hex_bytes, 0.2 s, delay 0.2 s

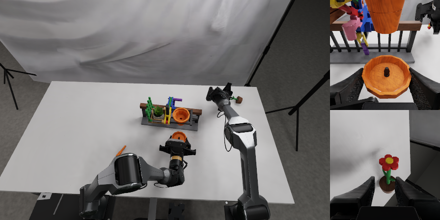R 369 850 681, 52 70 49, 30 -68 67, 34. L 66 814 393, 13 37 92, 99 -1 -14, 69. Camera 910, 0 82 57, 100 0 0

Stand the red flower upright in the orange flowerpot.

8007F9806800800800AC18008008008008008006F2
